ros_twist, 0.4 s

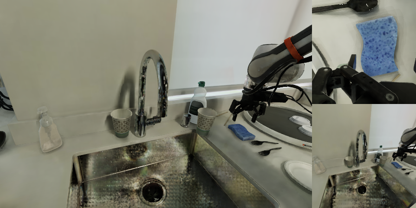R 553 -78 67, 0 0 -100, 42 91 0, 88. Camera 140 570 416, 83 -37 -41, -38 -92 6

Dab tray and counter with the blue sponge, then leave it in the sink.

twist: {linear: {x: -0.004, y: -0.005, z: -0.081}, angular: {x: 0.00, y: 0.00, z: -0.02}}
gripper: {position: 0.088}
